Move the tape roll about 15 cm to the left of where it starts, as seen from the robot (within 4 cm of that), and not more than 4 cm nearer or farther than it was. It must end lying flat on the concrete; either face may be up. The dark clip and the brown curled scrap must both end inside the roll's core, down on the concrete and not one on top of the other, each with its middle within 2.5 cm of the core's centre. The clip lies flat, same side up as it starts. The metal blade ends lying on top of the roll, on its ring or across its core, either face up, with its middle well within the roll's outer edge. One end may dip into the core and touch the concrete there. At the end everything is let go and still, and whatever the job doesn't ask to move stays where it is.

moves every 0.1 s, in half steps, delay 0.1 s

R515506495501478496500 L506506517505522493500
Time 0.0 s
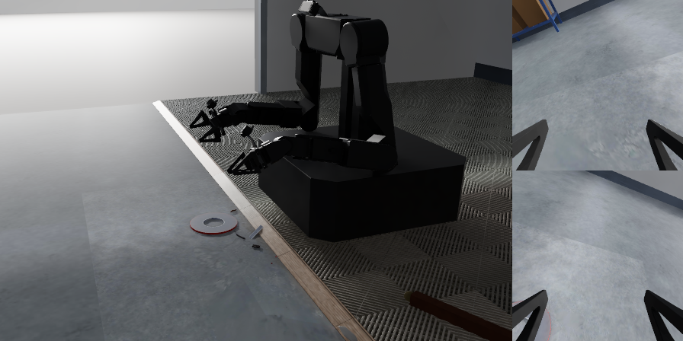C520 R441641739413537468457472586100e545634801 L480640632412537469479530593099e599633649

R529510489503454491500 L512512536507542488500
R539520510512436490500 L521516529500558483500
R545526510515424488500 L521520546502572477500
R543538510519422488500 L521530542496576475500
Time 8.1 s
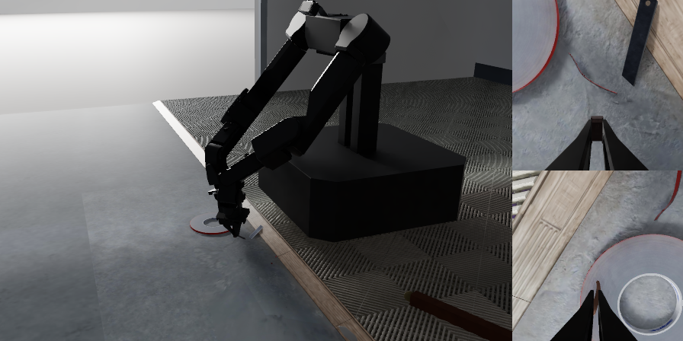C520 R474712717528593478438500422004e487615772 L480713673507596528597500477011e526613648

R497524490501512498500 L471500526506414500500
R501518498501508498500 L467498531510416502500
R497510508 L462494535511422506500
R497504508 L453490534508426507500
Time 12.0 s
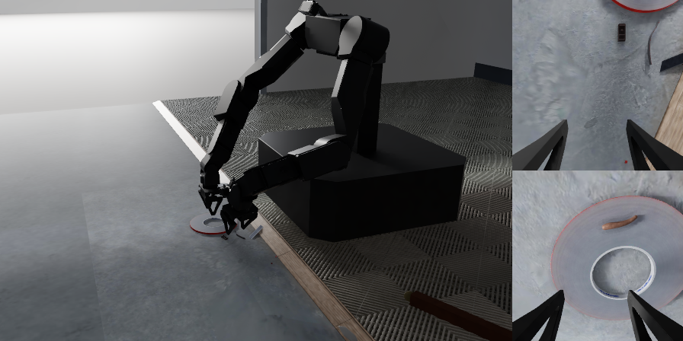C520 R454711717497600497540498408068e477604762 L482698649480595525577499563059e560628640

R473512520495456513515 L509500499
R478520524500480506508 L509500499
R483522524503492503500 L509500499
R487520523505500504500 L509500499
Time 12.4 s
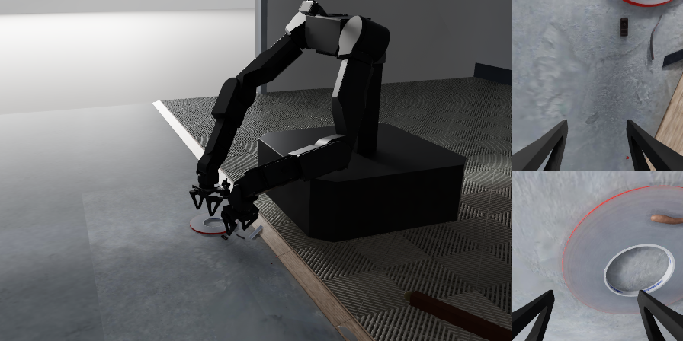C520 R448713720490599490563499423086e476603763 L482697648480595525577500563059e561628639

R506514502 L510502497
R519512494 L507500494
R516510497 L502498494
R513508500
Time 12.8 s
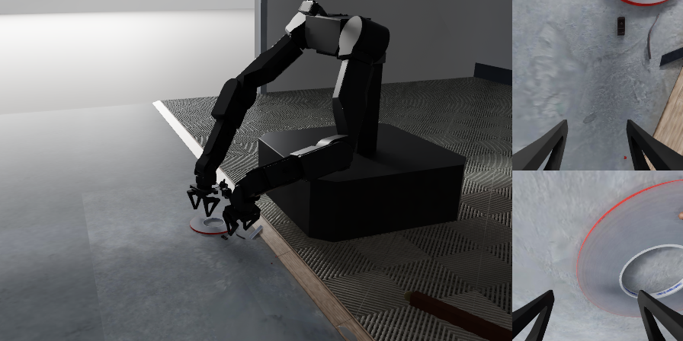C520 R447714720489599490563500422086e476603762 L483698648480595525577499564059e562628639

R512508502
R513508500
R511506500
R505502498
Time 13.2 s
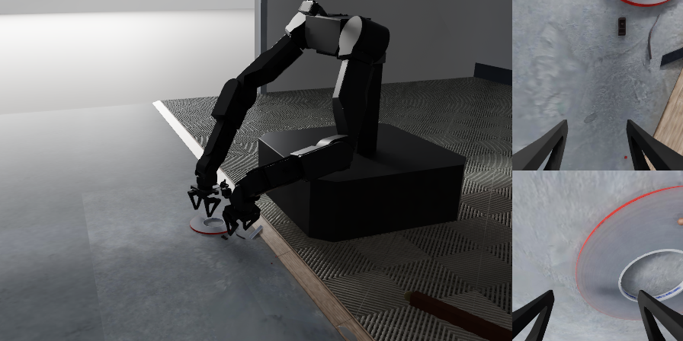C520 R448715720490599491564500423086e477603762 L483697648480595525577500564059e562628638

R501500498
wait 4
R501508503
R503514503
R504520506
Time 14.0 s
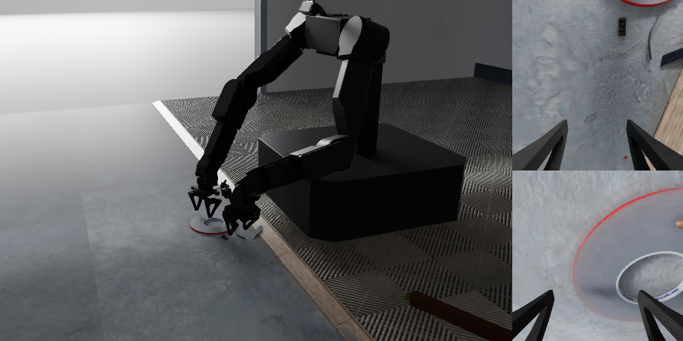C520 R448716720489599491564500423086e477604761 L483697648480595525577500564059e562628638

R504522506
R501518504502502501495
R498514506502502501495
R498508506500500500491
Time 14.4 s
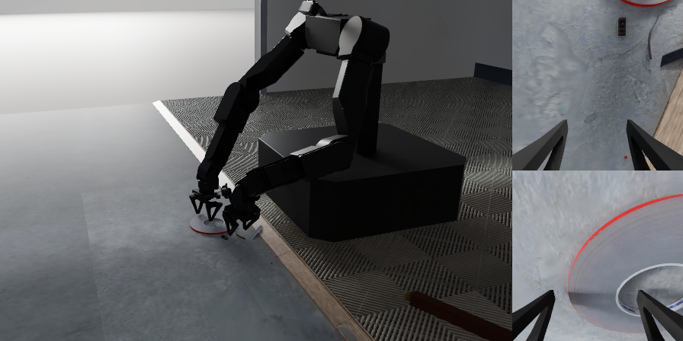C520 R449719720490599491564499423081e479606758 L483697648480595525577500564059e562628638

R498504506500500500491
R498502506502500501491
R501502504502502501491
R501500503500502500491
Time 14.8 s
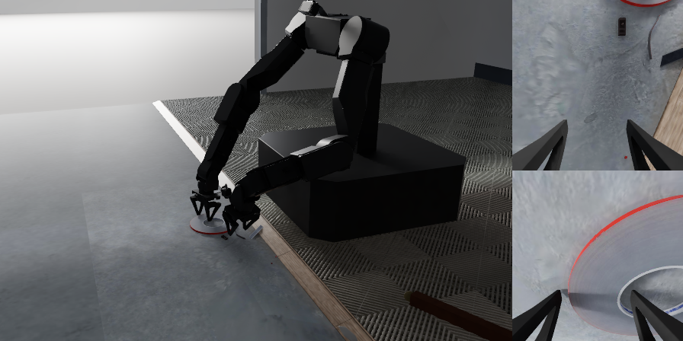C520 R449719720489599491564500423067e480606757 L483697648480595525577500564059e562628638

R502500501499500497491
R504500499499500497491
R499500504500502500491
R499500502500502500491
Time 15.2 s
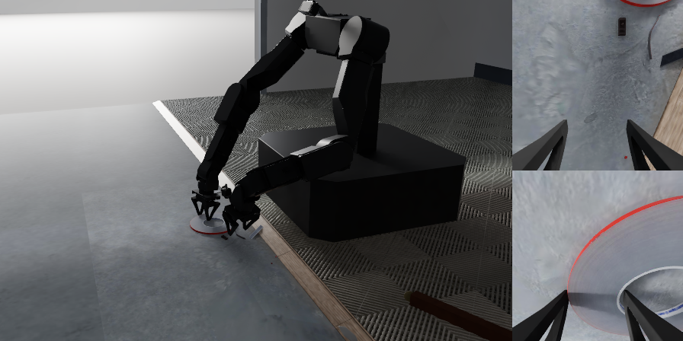C520 R449719720490599491564500424054e480606757 L483697648480595525577500564059e562628638

R501500503500500500491
R501500503500500500491
R501500503500500500495
R499502502500500500495
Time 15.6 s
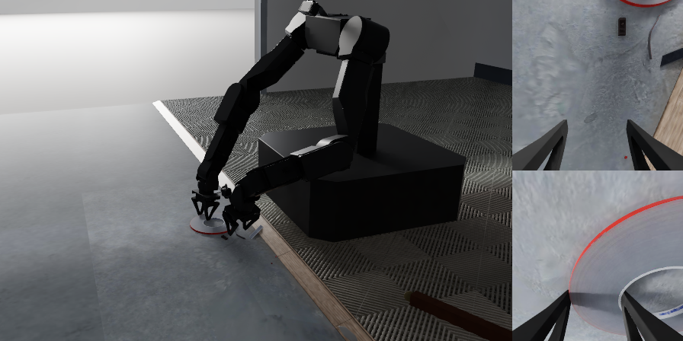C520 R449719720490599491564500423051e480606758 L483697648480595525577500564059e562628638

R505484493500502500495
R508466490500504500506
R528458453496518499500
R530456424494534500500
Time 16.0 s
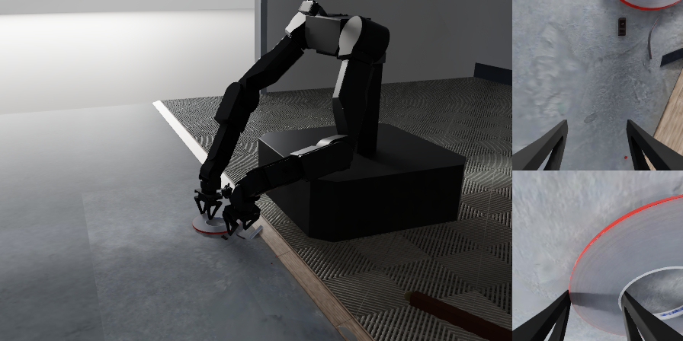C520 R452717721488599496557504418051e479606758 L483697648480595525577500564059e562628638

R545464389490538498500
R558472370490540498500
R572488362489538496500
R574504378491538495500
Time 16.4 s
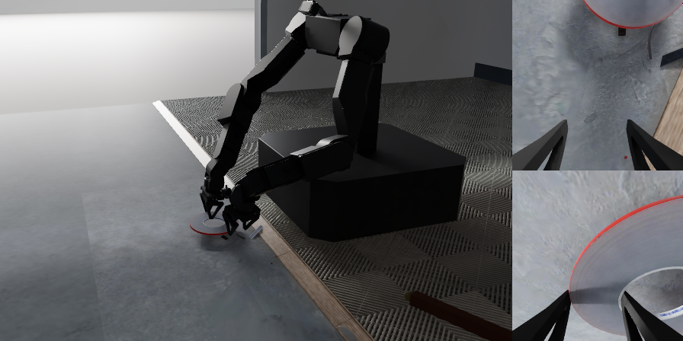C520 R460712702486599497530501405051e483607751 L483697648480595525577500564059e562628638

R540524432499526497500
R507534475500514500500
R486528510503510503500
R487520519506508502500
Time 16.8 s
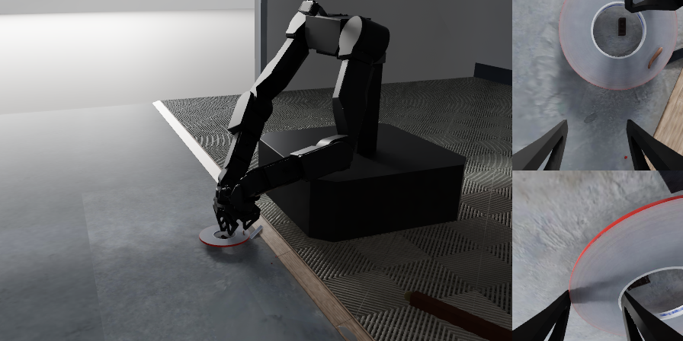C520 R467717692487599497519499402051e491611738 L483697648480595525577500564059e562628638

R492508505
R498498489
R501496485
R500496489
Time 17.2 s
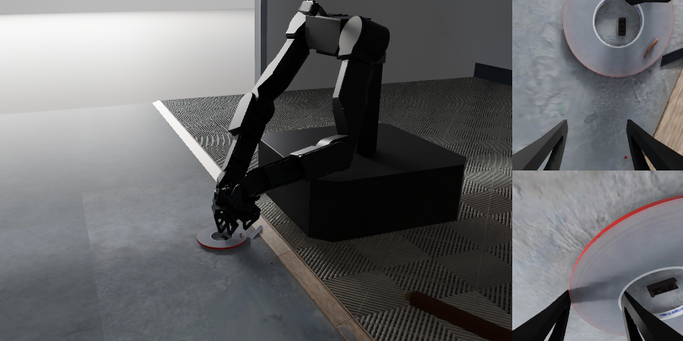C520 R466718694487599498518501402051e492611737 L483697648480595525577500564059e562628638

R499498491
R499496491
R499496491
R498496493
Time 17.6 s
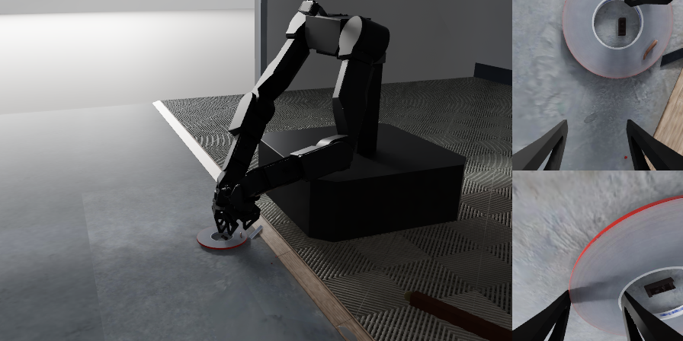C520 R466718693487599498518501402051e492611736 L483697648480595525577500564059e562628638

R498498495
hold
hold
hold
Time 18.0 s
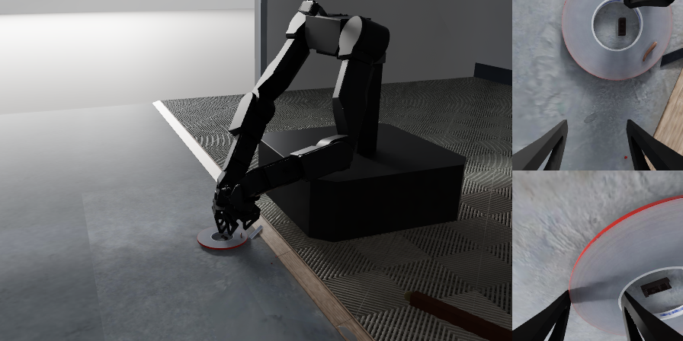C520 R466718693487599498518500402051e492611737 L483697648480595525577500564059e562628638

hold
R508486507
R518472515
R528486506492496497500
R522510515494496498500
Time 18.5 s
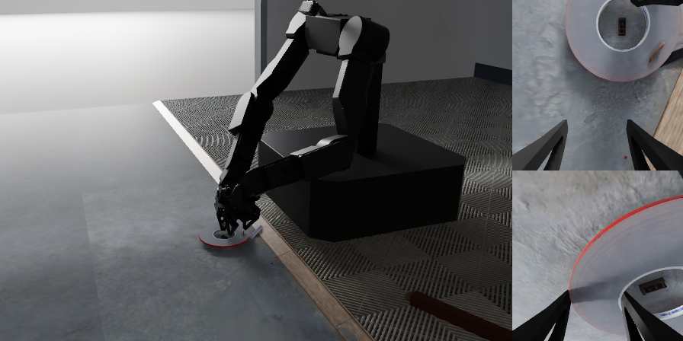C520 R468715694486599498517501402051e491612740 L483697648480595525577500564059e562628638

R517518513
R515520516
R503516514
R494512515
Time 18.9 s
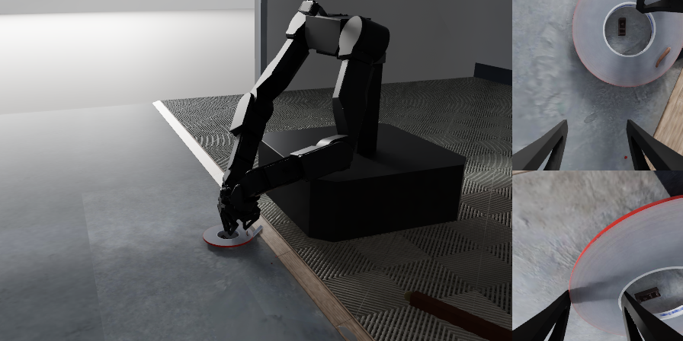C520 R471717694487599496518499402051e491613743 L483697648480595525577500564059e562628638

R495512519504502501515
R503508510503500499515
R507506505501500498510
R506504502
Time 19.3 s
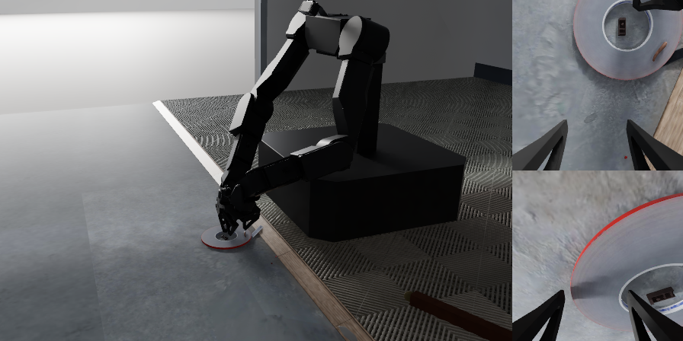C520 R469718696487599498517500401065e491613743 L483697648480595525577500564059e562628639

R508504503
R506504502
R505480504 L501482509502502501500
R504456506 L503462516501504503500
R495424513494496500500 L500470558505528508496
R473406545 L500488598511552510500
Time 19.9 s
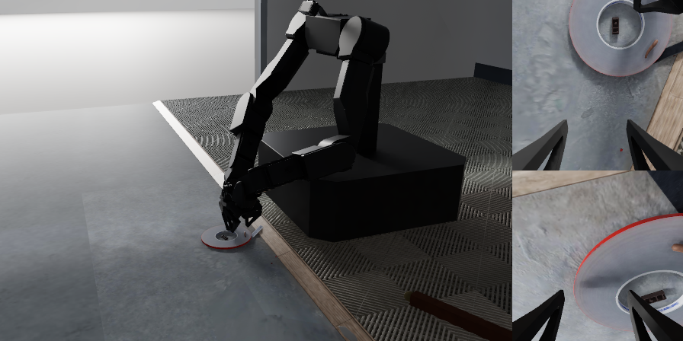C520 R473713697488599500517502401065e488612750 L484693652479593531581499559059e562628639

R450414584493498502500 L512524617508568507491
R454434602494496500500 L510538619509572505494
R461460618496498501496 L503552584503562503491
R463474618 L501568560500548500494
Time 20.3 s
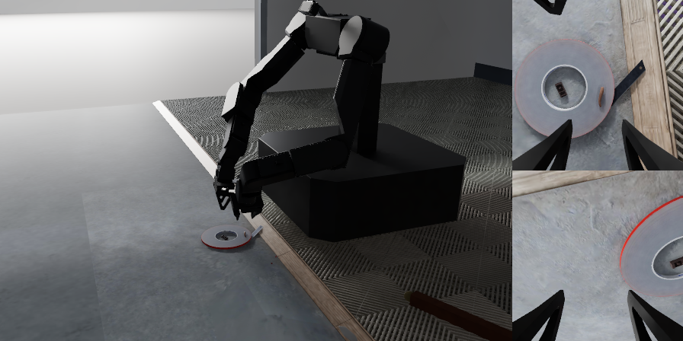C520 R465701716487599498517500402064e479606771 L488700678491587548599501516047e554625638

R469482597 L508572531495526496500
R474486578 L504564518496510494500
R486488538 L493536506
R494490517 L488518491492502499500
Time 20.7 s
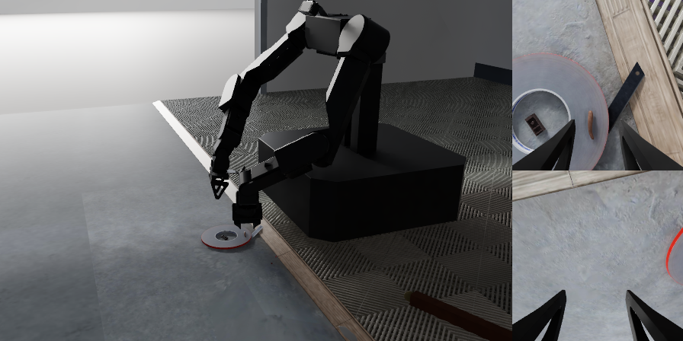C520 R460700731487599497516500401061e477603785 L491712682499587549600498506044e544622639

R495490507 L480502491493502502500
R495490507 L481496499
R495492507 L479494499
R493492508 L478492501497504503500
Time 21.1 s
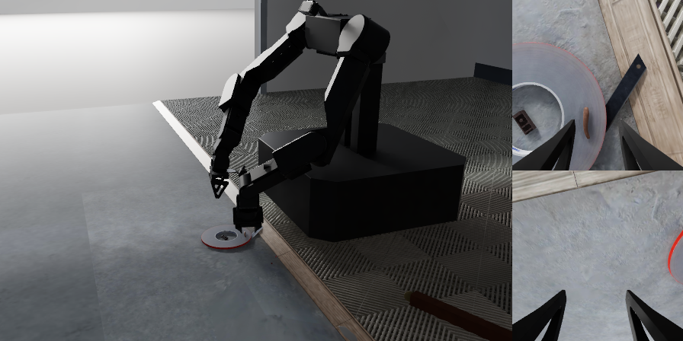C520 R461700730487599497517499401061e477602786 L491714681499588548600497507044e542621640

R492494510 L478492501497504503500
R493496508 L483494505
R499498504 L493498502
hold
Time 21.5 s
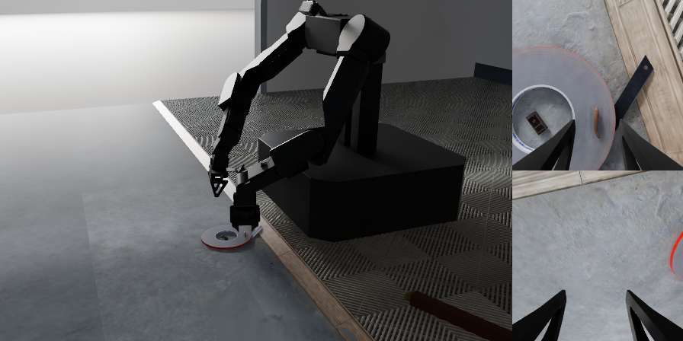C520 R460699731487599497517499402061e477602786 L489712682499588547600499505044e541620641

hold
hold
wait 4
L498490493493512502517
L497482486485522501517
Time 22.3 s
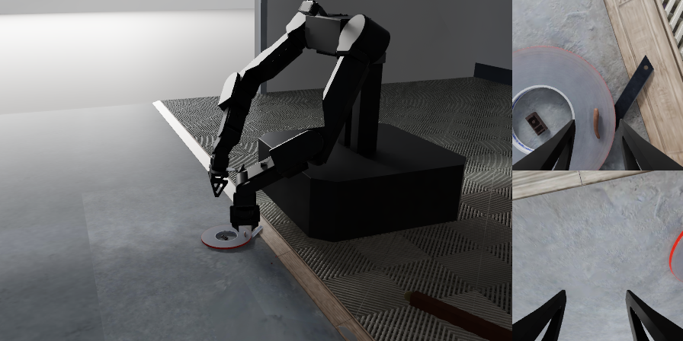C520 R460699731487599497518499402061e477602786 L490713680501590545600498502050e539619641

L483482477473544505522
L473488469464562512514
L477500481472548511508
L490516505485532507500
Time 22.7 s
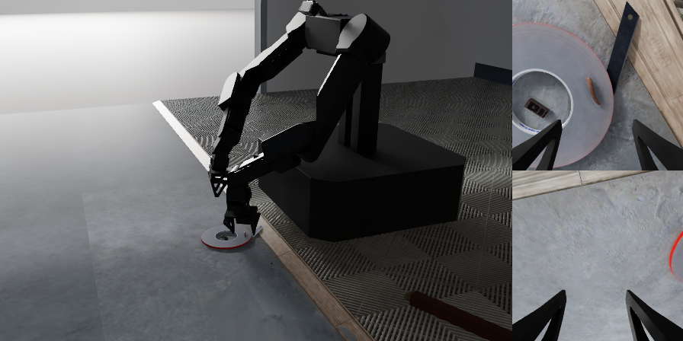C520 R460699731487599497518499402061e477602786 L486711672507597522595500470072e532615642

L504522512494516500500
L507518505
L500508494
L499504496
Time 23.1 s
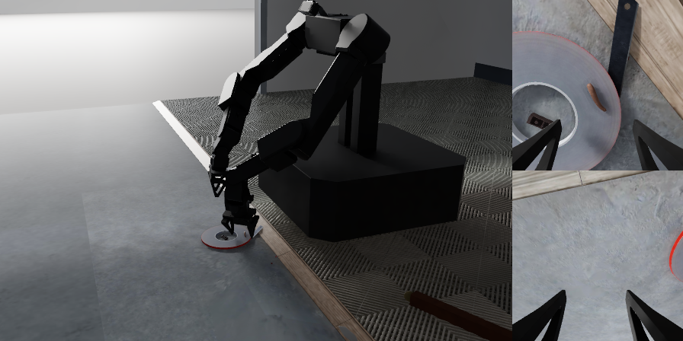C520 R460699731487599497518499402061e477602786 L487715674509598519593499463072e528614645

hold
hold
L498498506
L498498506
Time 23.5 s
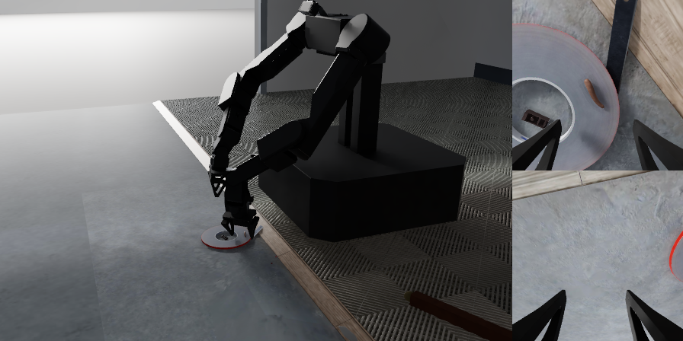C520 R460699731487599497518499402061e477602786 L487715673509598519593498464072e528614645

L498498506
L499498504
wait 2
L502502505
L506504507
L508508507
L507512509
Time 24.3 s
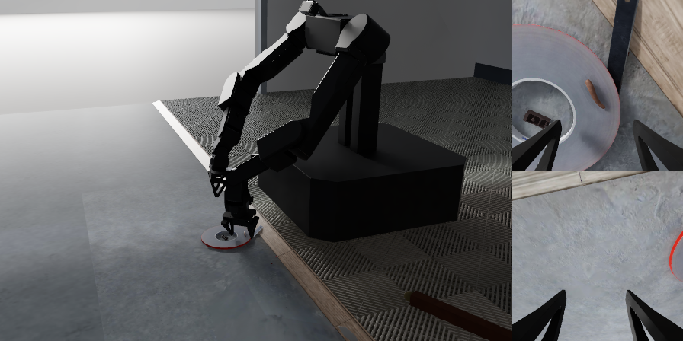C520 R460699731487599497518499402061e477602786 L486715674508598518593499463072e528614646

L510516508
L512520502
L515522495
L515522493
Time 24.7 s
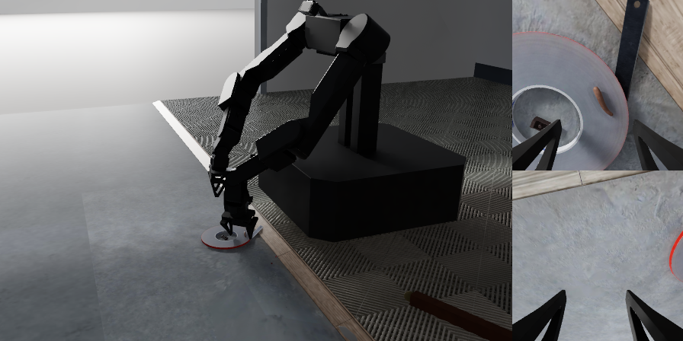C520 R460699731487599497518499402061e477602786 L485717675507598519593500463072e527614648

L515518495
L514514497
L512512496499500497495
L511510498499500497495
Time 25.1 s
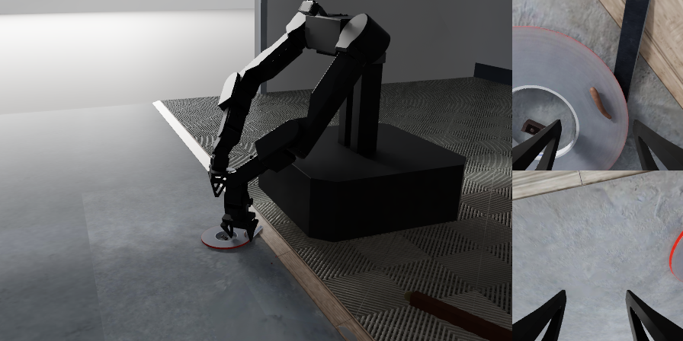C520 R460699731487599497518499402061e477602786 L486718675508598519593500463071e526614649

L511508498499498497491
L511506500501498498491
L511506500501498498491
L511506500501498498491
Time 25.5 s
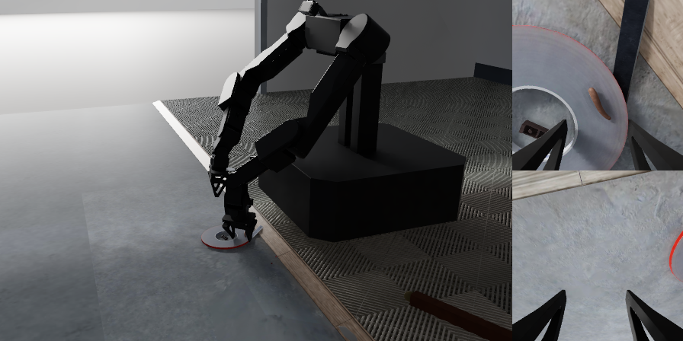C520 R460699731487599497518499402061e477602786 L486718675508598519593500463057e526614649

L507504498501498498491
L505502498500500500491
L505502498500500500491
L504502499500500500495
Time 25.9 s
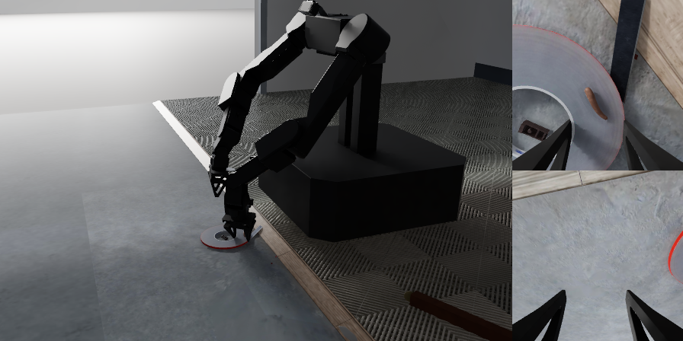C520 R460699731487599497518499402061e477602786 L486718675508598519593499463049e526614649

L504502501500500500495
L504486499500500500495
L503468499500500500506
L484462490
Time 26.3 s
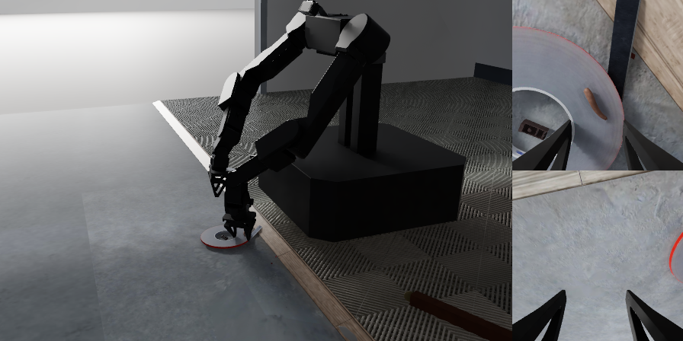C520 R460699731487599497518499402061e477602786 L487716675509598517593498463049e527614648

L464462476
L465490479
L462510475
L482520472494498500500
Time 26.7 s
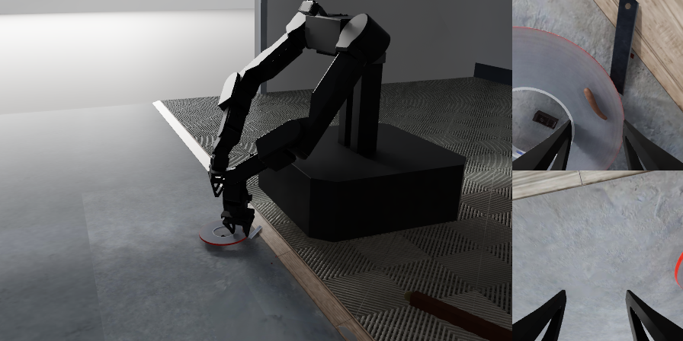C520 R460699731487599497518499402061e477602786 L484715672508598521593500464049e527613646

L494514493
L487500500
L488496498
L486494497
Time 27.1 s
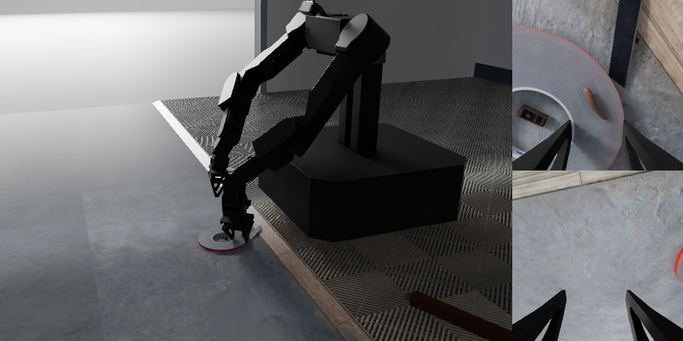C520 R460699731487599497518499402061e477602786 L485718671509598520594499465049e525612650

L488494498
L488492498
L486492497
L485492499
